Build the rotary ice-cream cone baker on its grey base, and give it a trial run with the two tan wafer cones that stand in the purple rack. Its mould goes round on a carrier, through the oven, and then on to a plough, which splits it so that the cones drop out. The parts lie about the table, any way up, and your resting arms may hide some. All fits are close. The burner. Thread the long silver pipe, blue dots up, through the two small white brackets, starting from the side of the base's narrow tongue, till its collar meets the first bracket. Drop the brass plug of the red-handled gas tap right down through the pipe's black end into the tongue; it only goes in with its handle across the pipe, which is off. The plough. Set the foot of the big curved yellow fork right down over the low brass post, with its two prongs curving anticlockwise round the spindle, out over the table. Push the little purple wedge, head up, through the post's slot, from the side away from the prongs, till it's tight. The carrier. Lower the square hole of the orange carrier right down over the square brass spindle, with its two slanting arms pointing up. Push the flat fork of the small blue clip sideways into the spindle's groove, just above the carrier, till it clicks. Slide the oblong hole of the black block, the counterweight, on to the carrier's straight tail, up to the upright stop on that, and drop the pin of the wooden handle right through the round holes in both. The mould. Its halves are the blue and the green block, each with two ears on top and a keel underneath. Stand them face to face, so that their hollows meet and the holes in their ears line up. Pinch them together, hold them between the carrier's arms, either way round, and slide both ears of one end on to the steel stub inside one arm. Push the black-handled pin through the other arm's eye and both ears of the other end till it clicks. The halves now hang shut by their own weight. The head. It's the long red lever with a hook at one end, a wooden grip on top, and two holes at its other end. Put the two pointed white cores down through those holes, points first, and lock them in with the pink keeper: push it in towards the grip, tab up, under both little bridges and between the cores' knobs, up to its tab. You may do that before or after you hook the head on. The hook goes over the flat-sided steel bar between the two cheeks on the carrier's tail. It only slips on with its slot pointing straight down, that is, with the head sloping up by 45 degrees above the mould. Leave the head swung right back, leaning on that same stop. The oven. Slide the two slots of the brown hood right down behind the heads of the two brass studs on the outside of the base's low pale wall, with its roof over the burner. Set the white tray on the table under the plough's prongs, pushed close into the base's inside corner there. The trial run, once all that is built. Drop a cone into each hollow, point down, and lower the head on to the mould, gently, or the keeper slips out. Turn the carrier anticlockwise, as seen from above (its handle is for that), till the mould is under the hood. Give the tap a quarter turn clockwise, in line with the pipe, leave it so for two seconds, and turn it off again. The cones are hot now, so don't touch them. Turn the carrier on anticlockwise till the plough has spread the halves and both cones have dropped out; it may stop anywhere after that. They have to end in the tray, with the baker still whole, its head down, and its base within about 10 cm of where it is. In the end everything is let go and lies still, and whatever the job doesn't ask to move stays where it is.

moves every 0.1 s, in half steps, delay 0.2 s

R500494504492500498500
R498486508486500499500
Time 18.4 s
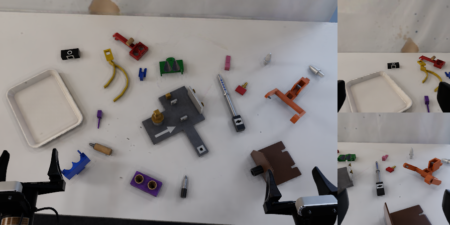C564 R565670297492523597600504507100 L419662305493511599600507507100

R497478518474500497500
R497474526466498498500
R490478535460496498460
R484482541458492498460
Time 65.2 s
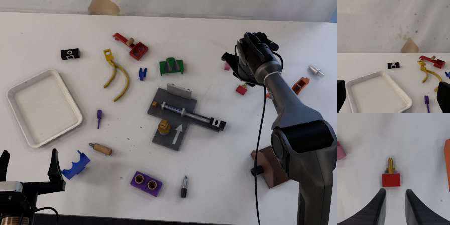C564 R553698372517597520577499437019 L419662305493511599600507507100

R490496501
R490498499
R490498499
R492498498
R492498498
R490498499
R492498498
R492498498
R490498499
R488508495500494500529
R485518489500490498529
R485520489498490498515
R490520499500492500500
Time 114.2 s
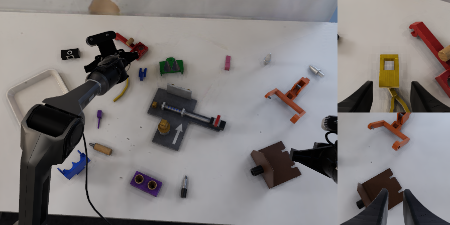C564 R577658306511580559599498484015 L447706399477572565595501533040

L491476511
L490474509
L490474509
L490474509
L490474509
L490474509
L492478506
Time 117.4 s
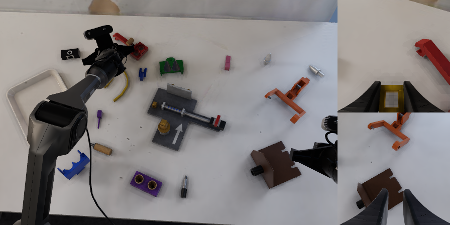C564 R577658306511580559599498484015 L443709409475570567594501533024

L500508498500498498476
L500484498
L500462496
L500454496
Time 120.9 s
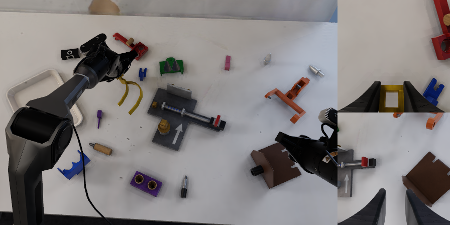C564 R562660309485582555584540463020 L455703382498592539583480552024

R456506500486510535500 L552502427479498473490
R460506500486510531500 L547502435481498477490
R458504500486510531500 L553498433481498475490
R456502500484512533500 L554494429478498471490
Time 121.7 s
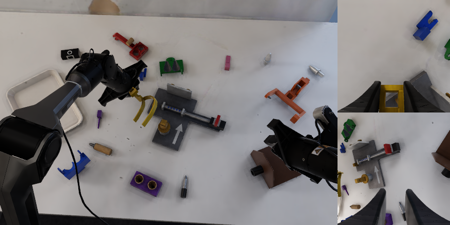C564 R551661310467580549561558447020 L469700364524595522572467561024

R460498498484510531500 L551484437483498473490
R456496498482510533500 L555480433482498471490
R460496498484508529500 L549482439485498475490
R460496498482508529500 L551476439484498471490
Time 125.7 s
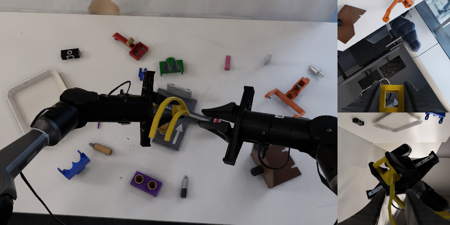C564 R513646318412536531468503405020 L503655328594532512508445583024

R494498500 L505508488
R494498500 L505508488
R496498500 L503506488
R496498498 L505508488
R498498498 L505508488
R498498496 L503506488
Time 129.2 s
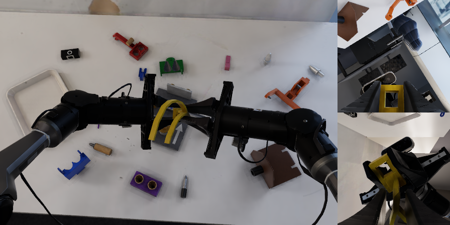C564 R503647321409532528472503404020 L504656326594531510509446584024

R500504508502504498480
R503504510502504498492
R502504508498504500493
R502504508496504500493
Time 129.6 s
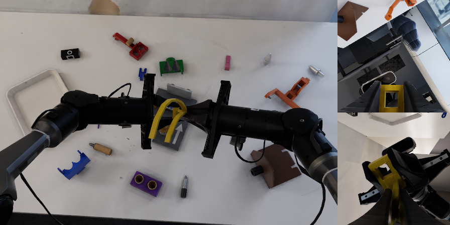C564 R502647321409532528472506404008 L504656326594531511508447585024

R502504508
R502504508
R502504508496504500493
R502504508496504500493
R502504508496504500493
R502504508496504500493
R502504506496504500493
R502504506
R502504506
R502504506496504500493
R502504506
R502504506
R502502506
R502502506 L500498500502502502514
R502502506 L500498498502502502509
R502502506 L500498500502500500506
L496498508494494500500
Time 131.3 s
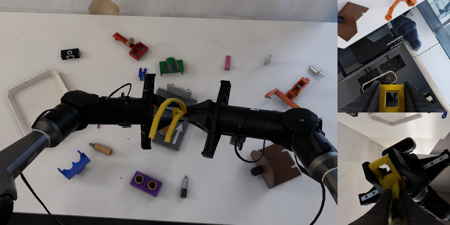C564 R502648322410532529471503404007 L504656325595532509511444582033

R502496500 L497498510490492499500
R502496500 L497498510488492499500
L480494509488492499500
R500496498 L468490508488492499500
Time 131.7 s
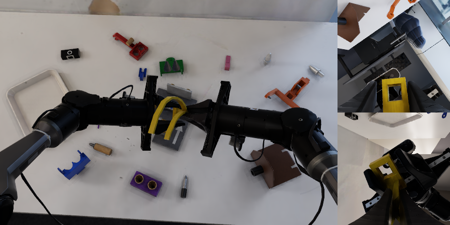C564 R502648322410533529471502404007 L504656325595532508512443581033

R500496498 L462488506488492499500
L462488506488490501500
R502496500 L470494508486490501500
R502496500 L472496507486488501500
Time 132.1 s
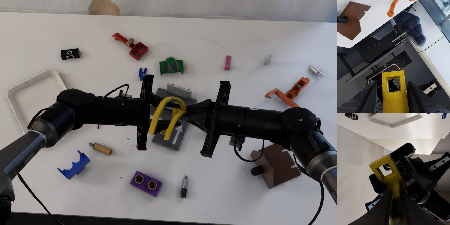C564 R502648322410533529471503404007 L501654324595531507513441580033

R502496500 L472498509486488499500
R502496500 L470498510486488499500
R502496500 L470498510486488501500
R502496500 L470496510486488501500
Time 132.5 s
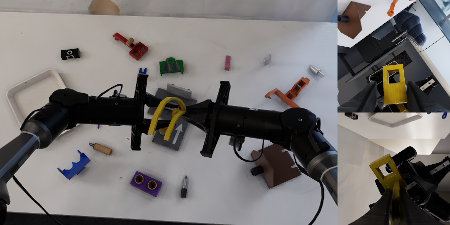C564 R502648322410533529471503404007 L498654324595531507513442580033

L476496509486488501500
L481500511486488499500
L485502511486488499500
L487502513486488499500
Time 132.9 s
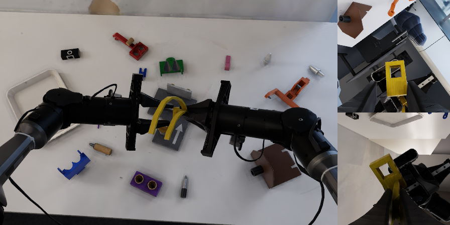C564 R502648322410533529471504404007 L496653323595531507514442580033

L489500513486488501500
L489500515488488501500
L489500515488488501500
L489498515488486499500
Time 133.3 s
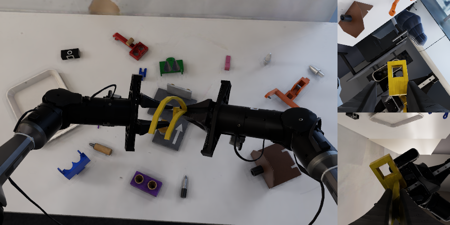C564 R502648322410533529471504404007 L496653323595531506514442580033

L489498517488486499500
L487498517488486499500
L487500517488486499500
L489500515488486499500
L489498515488486499500
L489498517486486499500
L489498517488486499500
L489498517486486499500
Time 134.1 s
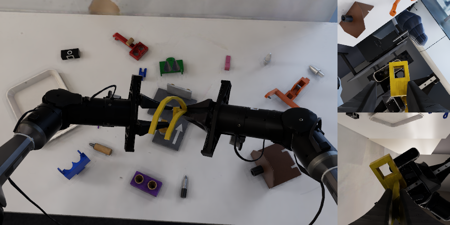C564 R502648322410532529471504404007 L496653323595531506514442580033

R500518496498498494494 L481502515492488504500
R502534494493496486494 L473504511499490510500
R506562492489492475494 L460510506509492518500
R510586491484490465494 L452514505515494523500
R516602491482490459494 L446520505519494527500
R522606493480490457494 L442524505522494529500
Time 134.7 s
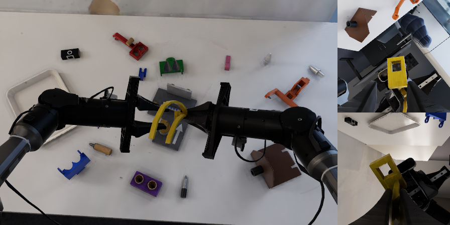C564 R503654321413542525475504403007 L492654321592538506521436574033

R518580497486494469494 L454520510513490521500
R522578499486494469494 L451520513513488523500
R528584497488494465494 L445520515515488525500
R522570499488496469494 L453516517511486519500
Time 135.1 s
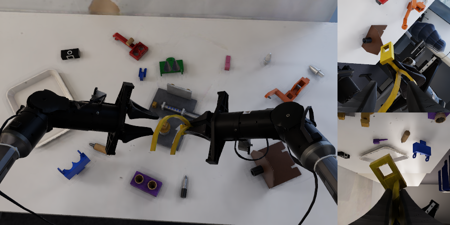C564 R507666319421559516481501402007 L486656319587549507534430563033

R530574498488496467494 L449518517513488521500
R536580500490496462494 L443520515517488525500
R530566502492496468494 L451514517513486521500
R536570504492496466494 L445514517515486523500
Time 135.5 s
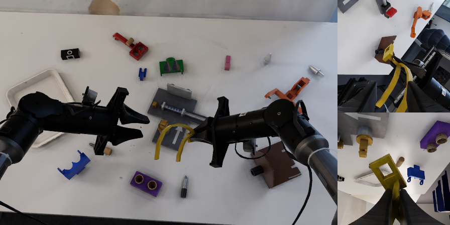C564 R511676318432573509485498401007 L480659318581558511545428552033

R544574504492494462494 L437516519517486525500
R536560504494496468494 L449512519513486519500
R544562506496496464494 L443512519515486523500
R551566509496494460494 L435512519519486527500
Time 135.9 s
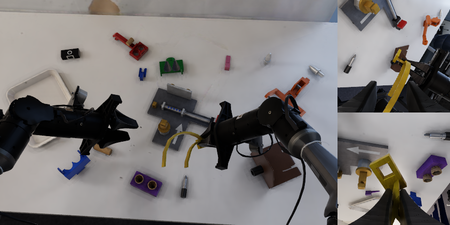C564 R518686318446584503489496401007 L473661317573567515557429542033

R541554510496496468494 L447510519515484519500
R549556511498496466494 L441510519517484521500
R555558515500494462494 L433510520519484525500
R567564520502492454494 L421508520524486533500
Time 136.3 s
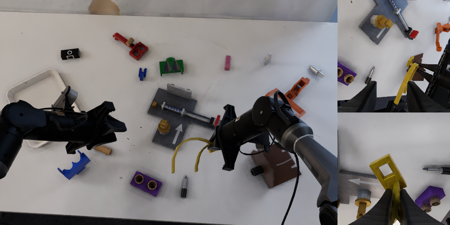C564 R524693318460592500491496401007 L466662317564574520567433532033

R573564524503490450494 L415506521526486535500
R563560525504492458494 L413502521526486535500
R551558523504494466494 L411500519526486535500
R531554516503496478494 L411498517524486537500
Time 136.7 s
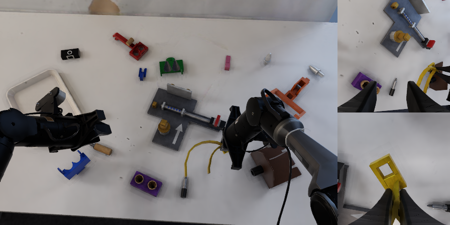C564 R535701321484599498495497400007 L455664317549582529581444520033

R515552511503496488494 L409494517526486537500
R504544506502496494494 L409490515526486537500
R502540500 L409486515526486537500
R502532496 L409484513524486537500
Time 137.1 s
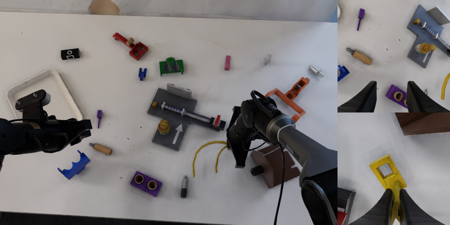C564 R539707324491600500496500400007 L442664317531587539592462511033

R502528494 L410480511524484537500
R502524494 L435484511519484523500
R504522494 L443482511519484519500
R504520494 L445480511519484517500
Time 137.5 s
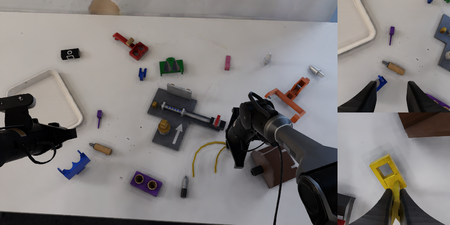C564 R539709324492600500496500400007 L430662316512588547598483506033

R504518494 L446478509519484517500
R504518494 L454482510517484511500
R504518494 L460482510515484509500
R504518494 L467484512514484505500
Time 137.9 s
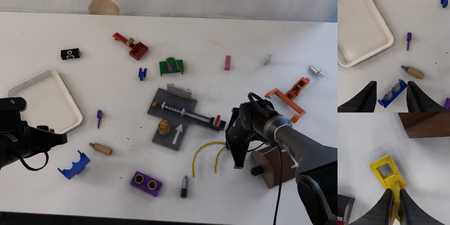C564 R539710324492600500496500400007 L423660315502586551600495504033

R502518494 L469484512514484505500
R502518494 L473484511514484503500
R502514494 L473484511514484503500
R504510496 L473484511514484503500
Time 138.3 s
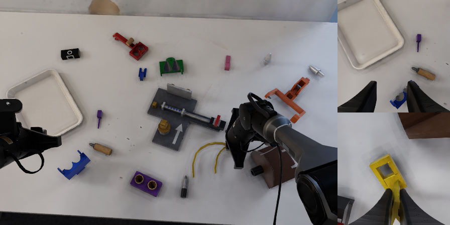C564 R539710324492600500496499400007 L420660315497585552600502503033

R504510496 L479486511514484499500
R504510496 L481486511514484497500
R504510496 L483486511514484497500
R502510496 L485486513514484495500
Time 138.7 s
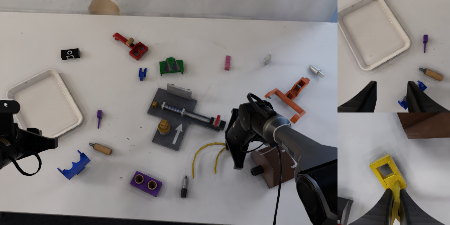C564 R539710324492600500496499400007 L418659314493584553600506503033

R502508496 L487488515514484495500
R500506498 L489488515514484493500
R500504498 L489488515512484493500
R500504498 L489488513512484493500
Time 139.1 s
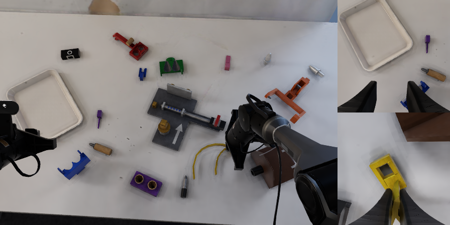C564 R539711323493600499497499400007 L417659314492584554600507503033

R500504498 L491488513512484491500
L491490515512484491500
L491490515512484491500
L491488515512484491500
L491490515512484491500
L493490514512484491500
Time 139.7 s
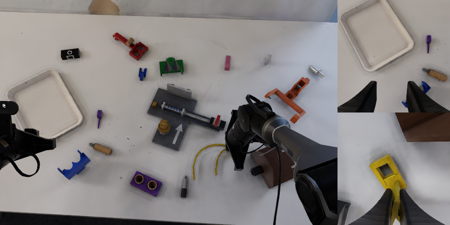C564 R539712323493600499497499400007 L417659314492584554600508503033

L493488514512484491500
L493488514512484491500
R500500500500502500514 L503488526512492491491
R500500500500502500510 L516486537510500491491
R502478500500500500506 L537482554508512492500
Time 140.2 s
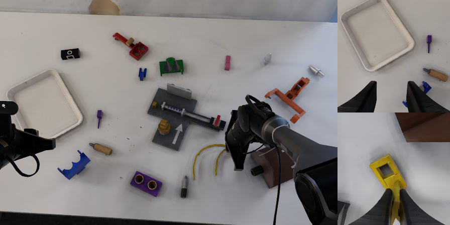C564 R539712323493600499497499400010 L417659314492584554600508503028

R504456500 L556480569506520492500
R502458500 L541482558508512492500
R510442503506494502500 L547484558507512490500
R518430505510486501500 L555488561505516490500
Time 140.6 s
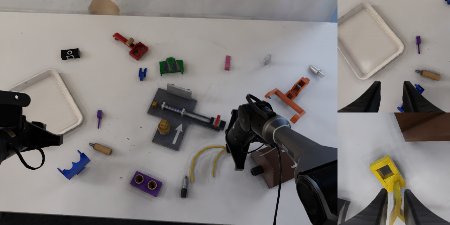C564 R539709323493600499498499400017 L424658320499585552599509486024

R520434505510486501500 L551484557507514490500
R526438507512478499500 L557488557507514490500
R532442506514474499500 L565490559505518488500
R530450504514476499500 L559490555505514488500
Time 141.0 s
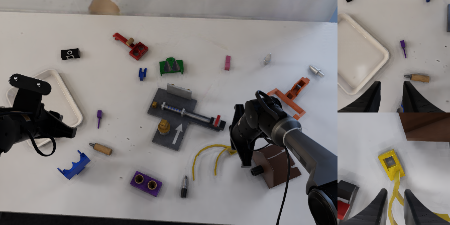C564 R541700323492600504506504400017 L432659326507587549595509470024

R532452502516474497500 L565492555505514488500
R534454496516472495500 L571494554505516488500
R532460496514474495500 L567494551505512488500
R534460494514474495500 L571498548503514490500
